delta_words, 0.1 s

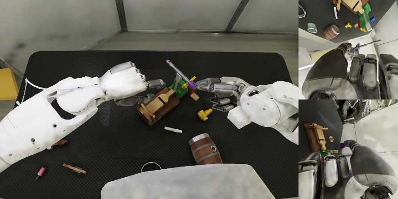R 141 554 303, -95 28 14, -32 -82 -47, 16, tips -37 -85 196, -35 -107 196, -18 -77 99, 1 -78 93, 19 -85 82. L 18 543 281, 60 76 25, 59 -63 51, 22, tips -45 83 195, -43 111 195, -21 74 101, -1 77 95, 18 83 84. Camera 786, 0 91 42, 100 0 0

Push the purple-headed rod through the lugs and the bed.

R left 22 down 4 near 4 tipnear 1 ccw 1 tipleft 1 close 16 L right 0 tipaway 0 open 3t500500500i500500500l500500500
